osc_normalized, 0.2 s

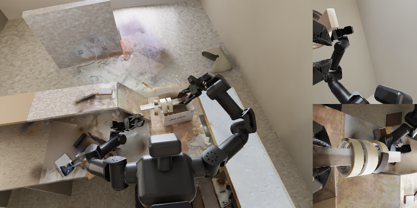R 459 -158 383, -7 70 -71, 99 11 0, 38. L 367 97 352, -12 -77 63, -96 -8 -28, 28. Camera -184 34 1356, 55 -3 -84, -9 -100 -3

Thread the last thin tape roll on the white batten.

[0.138, -0.164, -0.133, 0.003, 0.003, -0.060, 1.00, -0.003, -0.005, 0.003, 0.000, 0.000, 0.000, 0.39]
